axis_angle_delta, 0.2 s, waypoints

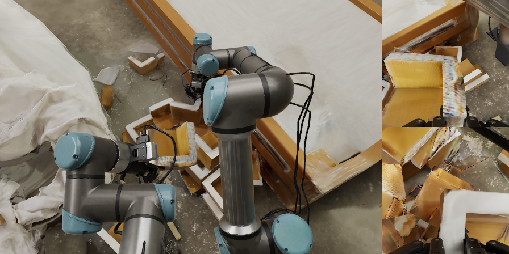R 634 -421 190, -22 22 -95, 78 62 -4, 23. L 375 -53 499, -6 -53 -85, -82 51 -26, 21. Camera 57 83 1257, 40 -32 -86, -62 -78 0

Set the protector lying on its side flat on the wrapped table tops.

right position: 0.1 0.2 0.6; gripper: 0.0
left position: 0.0 0.0 0.0; rotation: -0.30 0.49 -0.82 0.1; gripper: 0.0
